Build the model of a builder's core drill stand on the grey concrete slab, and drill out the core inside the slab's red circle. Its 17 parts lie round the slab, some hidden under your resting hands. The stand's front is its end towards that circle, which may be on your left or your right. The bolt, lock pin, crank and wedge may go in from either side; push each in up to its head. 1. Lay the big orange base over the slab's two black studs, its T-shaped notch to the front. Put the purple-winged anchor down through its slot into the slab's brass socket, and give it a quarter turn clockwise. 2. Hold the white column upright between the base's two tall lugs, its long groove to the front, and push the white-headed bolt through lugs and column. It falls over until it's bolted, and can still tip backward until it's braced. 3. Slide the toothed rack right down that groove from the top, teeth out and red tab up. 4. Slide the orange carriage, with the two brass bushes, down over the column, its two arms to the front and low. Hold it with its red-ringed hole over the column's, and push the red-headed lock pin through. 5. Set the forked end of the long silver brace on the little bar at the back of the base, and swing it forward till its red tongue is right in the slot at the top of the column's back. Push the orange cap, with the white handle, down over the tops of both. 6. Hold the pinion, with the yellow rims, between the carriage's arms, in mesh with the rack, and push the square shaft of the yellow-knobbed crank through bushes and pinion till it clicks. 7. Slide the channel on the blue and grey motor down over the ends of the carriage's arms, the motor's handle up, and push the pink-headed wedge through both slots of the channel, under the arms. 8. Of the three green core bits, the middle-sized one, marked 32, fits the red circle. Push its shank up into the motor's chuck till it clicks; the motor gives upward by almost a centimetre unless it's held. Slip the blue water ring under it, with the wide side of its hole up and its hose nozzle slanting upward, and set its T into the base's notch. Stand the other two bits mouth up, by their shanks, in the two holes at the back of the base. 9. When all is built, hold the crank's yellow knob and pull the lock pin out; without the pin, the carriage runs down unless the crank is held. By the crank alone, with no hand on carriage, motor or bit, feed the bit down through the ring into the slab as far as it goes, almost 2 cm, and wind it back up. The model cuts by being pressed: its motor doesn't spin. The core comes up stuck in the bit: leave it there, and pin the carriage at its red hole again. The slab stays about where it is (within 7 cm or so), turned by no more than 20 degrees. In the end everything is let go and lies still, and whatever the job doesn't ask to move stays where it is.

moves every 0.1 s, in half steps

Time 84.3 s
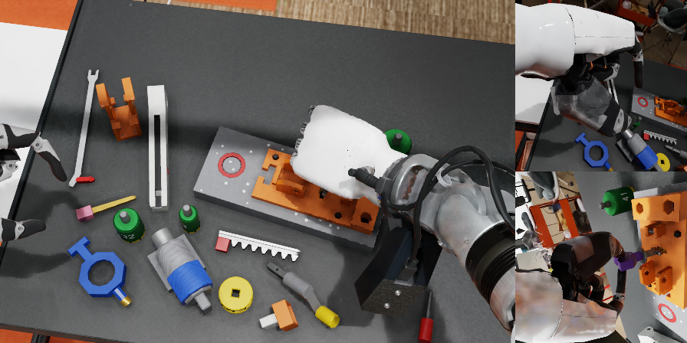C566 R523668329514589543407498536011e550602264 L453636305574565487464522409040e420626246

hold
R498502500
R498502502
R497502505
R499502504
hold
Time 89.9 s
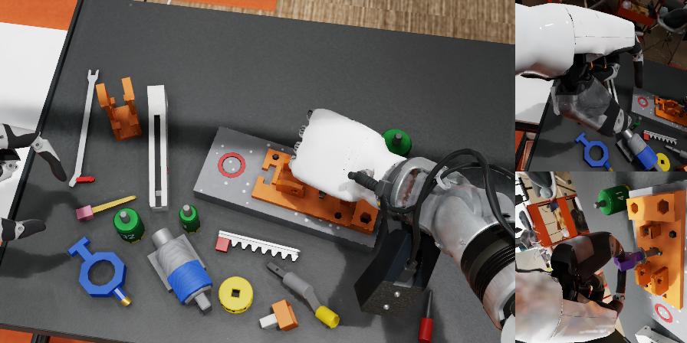C566 R523670329513589543406497535011e549603264 L453636305574565487464522409040e420626246

R497494507
R497492507
R497492505
R497492507
R497492505
R499492504
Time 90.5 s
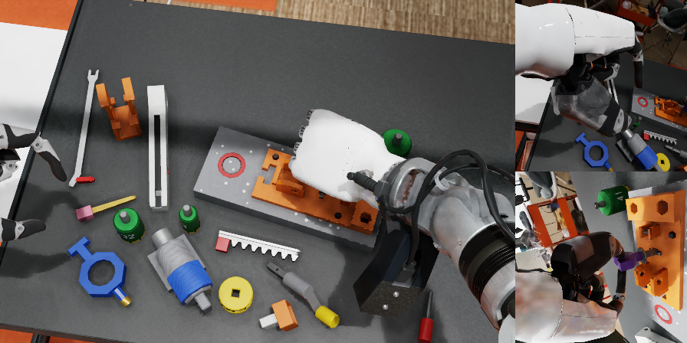C566 R523671329513589543406497535011e549604264 L453636305574565487464522409040e420626246

R497492505
R499494504
R499494504
R499494504
R499494504
R499496504
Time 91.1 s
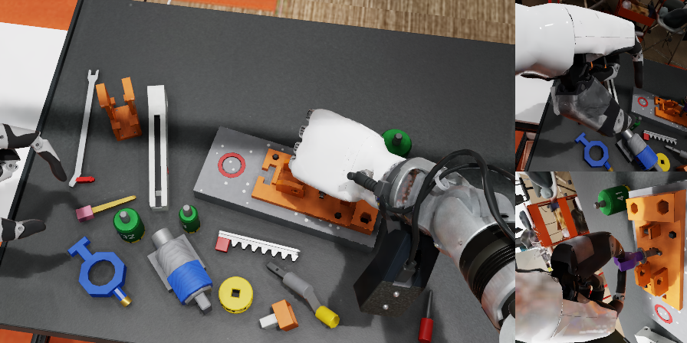C566 R523671329513589543406497535011e549604264 L453636305574565487464522409040e420626246

R498496502
R498496502
R498498502
hold
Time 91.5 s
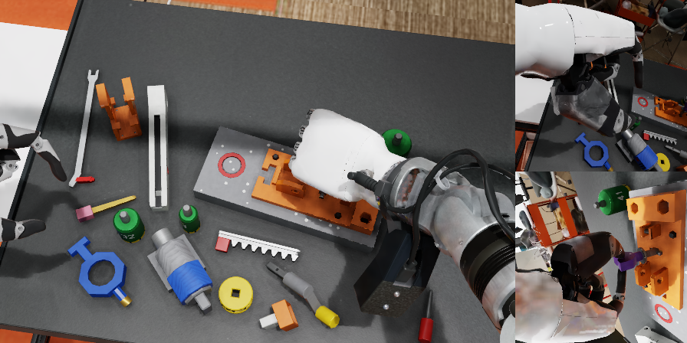C566 R523670329513589543406497535011e549603264 L453636305574565487464522409040e420626246

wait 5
R499498504
R499498506
R498500502506498497494
R498502498512498496494
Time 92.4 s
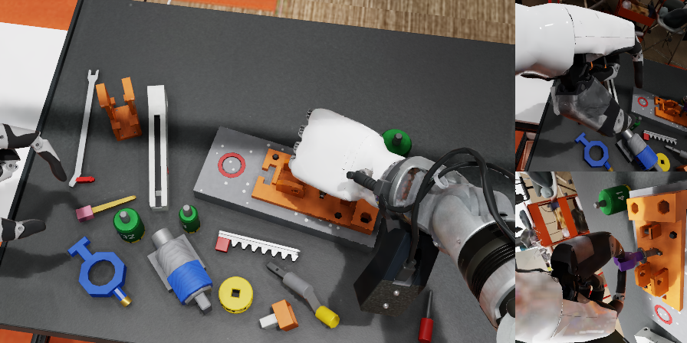C566 R523671329514589544406498534011e549604264 L453636305574565487464522409040e420626246

R495500497515498495494
R495500495515500495494
R495498495515500495494
R495500495515500495494
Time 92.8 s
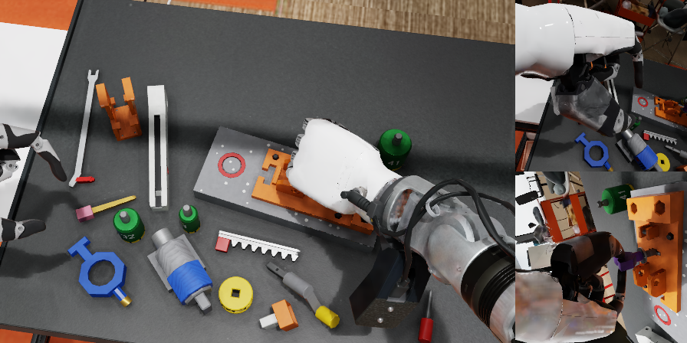C566 R523671328516585551406497534011e552604262 L453636305574565487464522409040e420626246

R495500495513498496494
R495500495513498496494
R495500493515498495494
R495500493517500495494
